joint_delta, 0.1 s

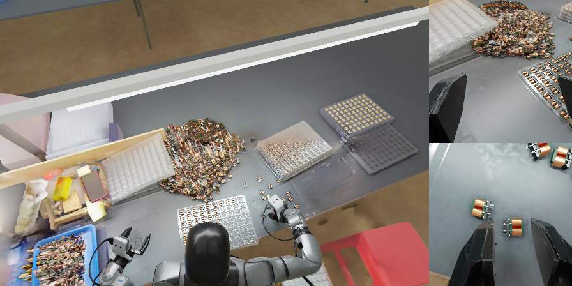R joints -24 -71 31 9 47 32 33, 280 -273 35, 40 30 -87, 59 -81 -1, 30. L joints 17 18 76 -38 -23 48 -80, 159 285 182, 90 -35 -25, -34 -94 9, 80. Camera -87 -10 1133, 57 0 -82, -1 -100 -1

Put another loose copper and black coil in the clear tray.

R503496497506501498500499
